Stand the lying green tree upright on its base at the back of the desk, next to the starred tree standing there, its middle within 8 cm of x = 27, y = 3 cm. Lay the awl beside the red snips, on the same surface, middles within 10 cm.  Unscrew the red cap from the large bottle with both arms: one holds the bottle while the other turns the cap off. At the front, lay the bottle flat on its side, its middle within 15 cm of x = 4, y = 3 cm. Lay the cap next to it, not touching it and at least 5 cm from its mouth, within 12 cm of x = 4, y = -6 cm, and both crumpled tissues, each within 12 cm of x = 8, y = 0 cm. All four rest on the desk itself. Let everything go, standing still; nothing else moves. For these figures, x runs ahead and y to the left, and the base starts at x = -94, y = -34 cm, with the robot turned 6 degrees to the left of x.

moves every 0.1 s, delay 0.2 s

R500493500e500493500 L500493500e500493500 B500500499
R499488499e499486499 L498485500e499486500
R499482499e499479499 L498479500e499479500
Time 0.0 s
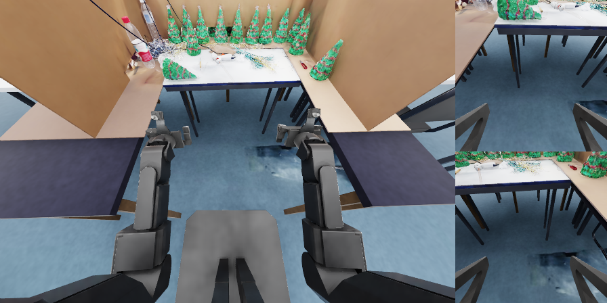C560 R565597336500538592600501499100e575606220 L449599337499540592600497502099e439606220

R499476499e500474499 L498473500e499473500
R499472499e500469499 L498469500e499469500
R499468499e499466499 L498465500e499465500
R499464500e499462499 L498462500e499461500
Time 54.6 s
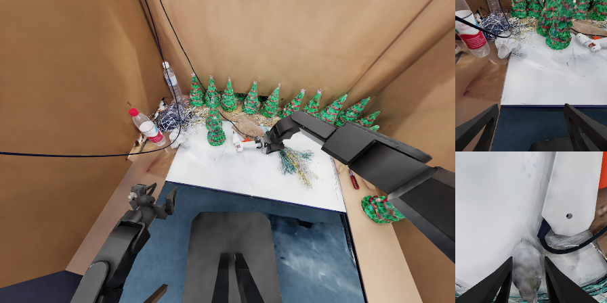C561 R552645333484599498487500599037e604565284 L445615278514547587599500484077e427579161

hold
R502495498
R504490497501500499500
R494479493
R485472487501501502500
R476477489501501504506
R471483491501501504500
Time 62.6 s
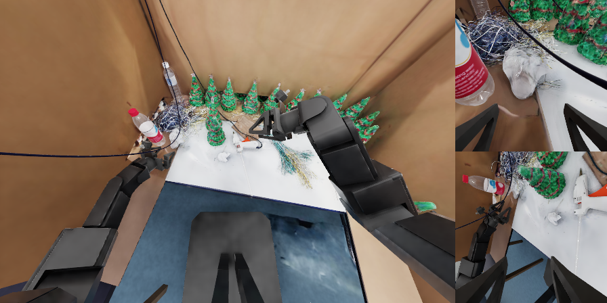C561 R523584314430569519571567519053e605586259 L427634327531542585594499466077e405592213

L500504508
L502508516
L503511521
L504513521
L504513517
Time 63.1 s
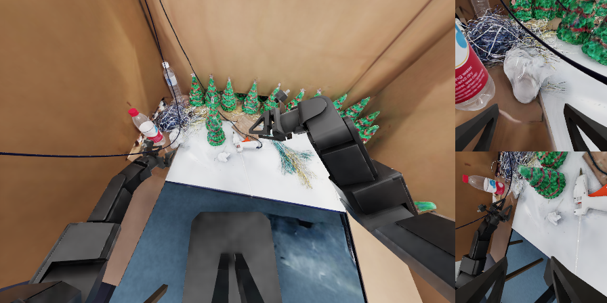C561 R523584314430569519571567519053e605586259 L427636331531542585594500466077e406593216

L503510511
L504508509
L504506508
L504505509
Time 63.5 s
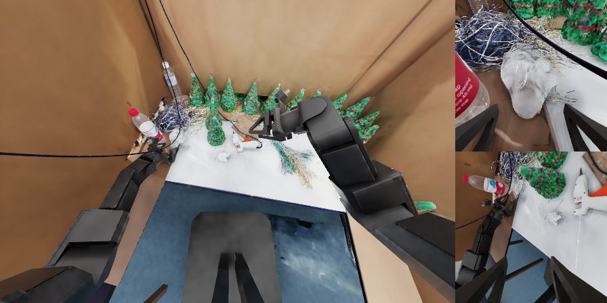C561 R523584314430569519571567519053e605586259 L428640338531542585594500466077e408594224

L504504508
L503504506
L503504505
L503504505
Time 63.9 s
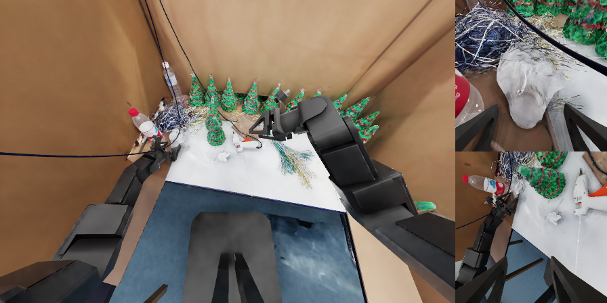C561 R523584314430569519571567519053e605586259 L430642341531542585594499466077e409595228

L503503506
L502501504500500501495
L501500502500500501495
L501499500500500500492
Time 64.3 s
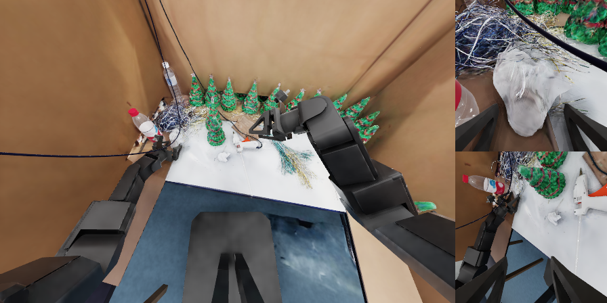C561 R523584314430569519571567519053e605586259 L430643342531542585594500466075e410595230

L501498500500501500492
L501498500500501500492
L501498500500500500492
L501498501500500500492
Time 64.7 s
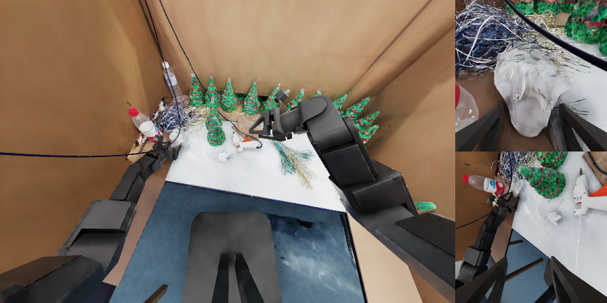C561 R523584314430569519571567519053e605586259 L430643342531543585594500466063e410595230

L501498500501500500492
L500498500501500500492
L500499500500500500492
L500500500500500500492
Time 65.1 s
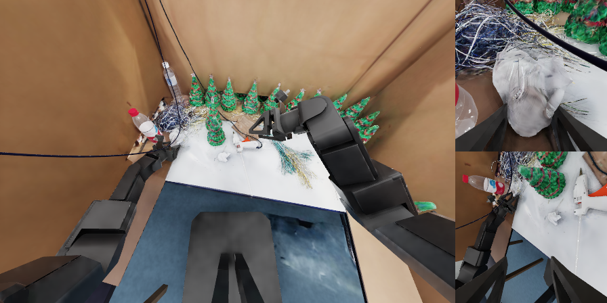C561 R523584314430569519571567519053e605586259 L430643342531543585594500466052e410595230

L500500500500500500492
L500500500500500500492
L500499500500500500492
L500499500500500500492
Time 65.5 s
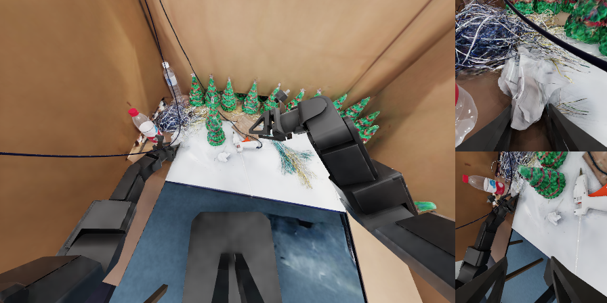C561 R523584314430569519571567519053e605586259 L430643342531543585594500466037e410595230

L500499500500500500492
L500500500500500500492
L500499500500500500492
L500499500500500500492
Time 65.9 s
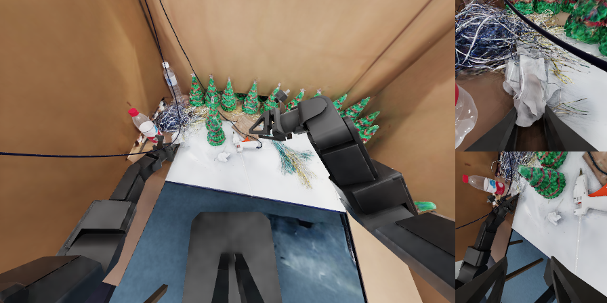C561 R523584314430569519571567519053e605586259 L430643342531542585594500466025e410595230

L500499500500500500492
L500500500500500500495
L500499500500500500495
L500499500500500500506
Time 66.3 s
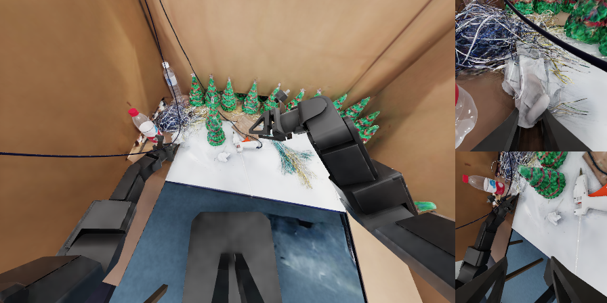C561 R523584314430569519571567519053e605586259 L430643342531542585594500466022e410595230

hold
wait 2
L497497492500501499500
L495494484501502497500
L489490472502503496500
